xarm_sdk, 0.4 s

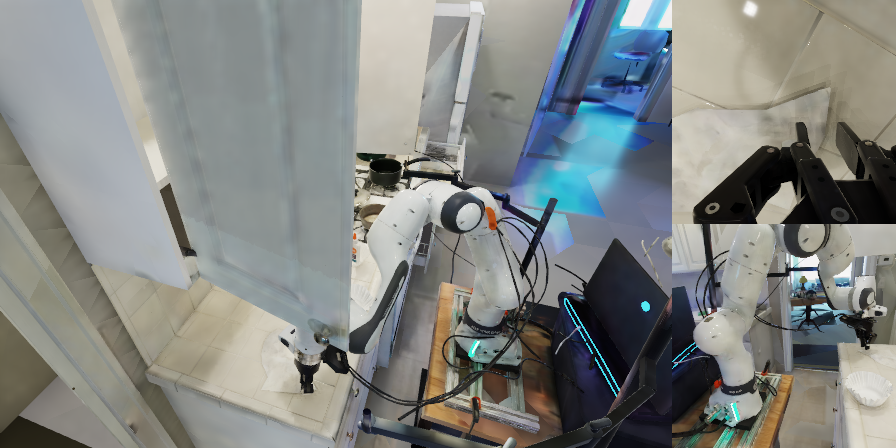R 489 403 34, 12 6 -99, -46 89 0, 30. Camera 230 888 1041, 25 -75 -61, -95 -31 0
arm.set_servo_cartesian([489.0, 402.7, 34.0, 179.9, 8.0, -152.6])
arm.set_gripper_position(292)

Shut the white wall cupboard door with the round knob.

arm.set_servo_cartesian([442.8, 398.1, 92.6, 180.5, 12.1, -154.2])
arm.set_gripper_position(277)
